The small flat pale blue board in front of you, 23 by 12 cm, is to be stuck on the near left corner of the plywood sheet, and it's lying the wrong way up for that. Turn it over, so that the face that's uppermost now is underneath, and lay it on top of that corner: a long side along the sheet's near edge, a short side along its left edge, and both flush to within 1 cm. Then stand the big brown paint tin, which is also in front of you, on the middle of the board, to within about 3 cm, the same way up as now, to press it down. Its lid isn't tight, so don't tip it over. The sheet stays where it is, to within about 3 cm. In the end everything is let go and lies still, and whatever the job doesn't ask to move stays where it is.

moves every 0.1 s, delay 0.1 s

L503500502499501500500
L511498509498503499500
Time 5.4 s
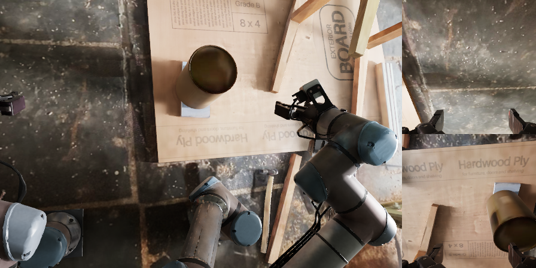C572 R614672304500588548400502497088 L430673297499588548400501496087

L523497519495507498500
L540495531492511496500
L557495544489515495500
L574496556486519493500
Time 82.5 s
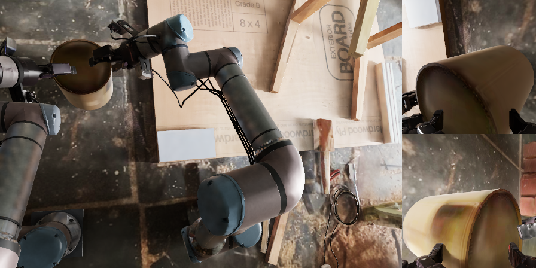C572 R479727338429569484433427486088 L456727331559574533422562500088

R519495487 L527496488
R517495488 L525497489
R517495488 L525497489
R517495488 L525497489
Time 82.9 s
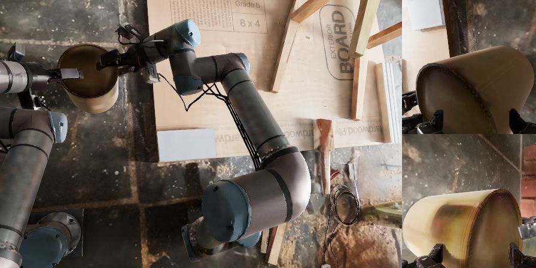C572 R484727335429569484433427486088 L461727329559574533422562500088

R518495487 L526497489
R518495487 L526497489
R519495487 L527497489
R519495487 L527496488
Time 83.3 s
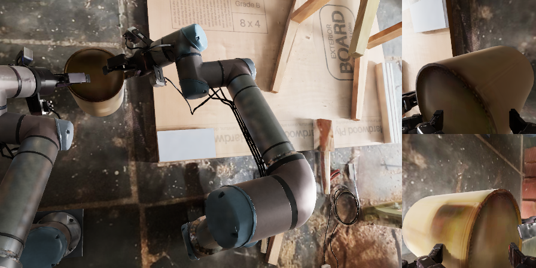C572 R489726332429569484433427486088 L466727326559574533422562500088

R519495487 L527496488
R517495488 L525496489
R517494488 L524495489
R517493488 L524494489
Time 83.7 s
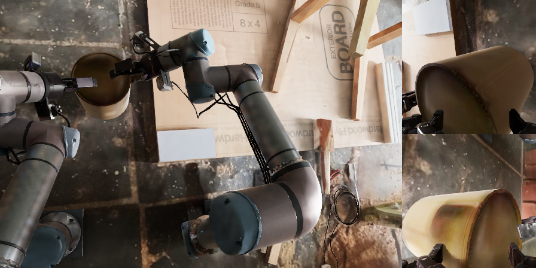C572 R494726329429569484433427486088 L471727323558574533421562500088

R517492488 L525492489
R518491488 L526491489
R519490488 L526490489
R519490488 L526490489
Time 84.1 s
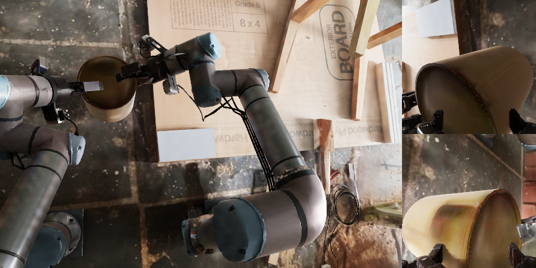C572 R499725327429568484433427486088 L476726321558574533421562500088

R518490488 L526490489
R515491490 L523491491
R514490490 L522490491
R514488490 L521487491
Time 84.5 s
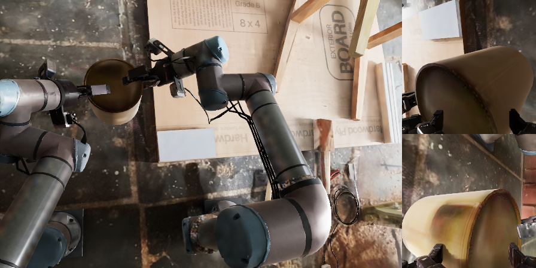C572 R504724324429568484433427486088 L481725318558574533421562500088

R515485490 L522485490
R515484489 L523484490
R516483489 L523483490
R516483489 L523483490
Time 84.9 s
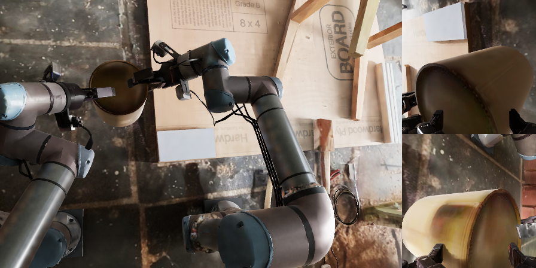C572 R508721322429568484433427486088 L485722316559574533421562500088

R516483489 L523483490
R514485490 L521484491
R510488493 L517488493
R505492495 L513491495
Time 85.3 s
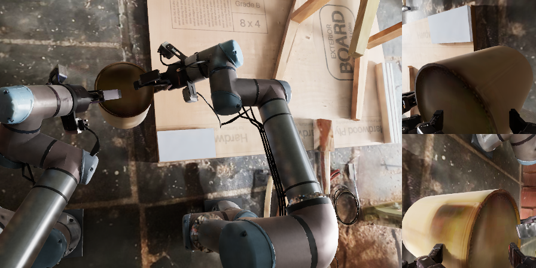C572 R512718320429568484433427486088 L489719314558574533421562500088

R502494497 L509493497
R499496498 L507494498
R498496498 L505495499
R498497499 L505496499
